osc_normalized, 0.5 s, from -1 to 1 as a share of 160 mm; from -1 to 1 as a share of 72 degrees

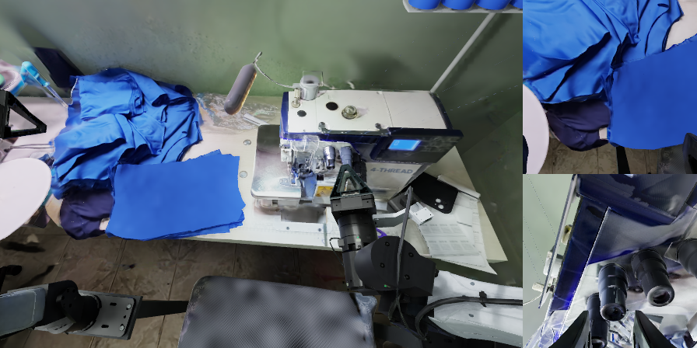R 277 -128 206, 100 4 0, 2 -38 -92, 29. L 268 451 318, 45 2 -89, 2 -100 -2, 98. Camera 56 6 575, 50 7 -86, 9 -100 -3

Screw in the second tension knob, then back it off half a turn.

[0.001, -0.001, 0.002, -0.800, -0.035, 0.002, 0.43, 0.000, 0.000, 0.000, 0.000, 0.000, 0.000, -1.00]
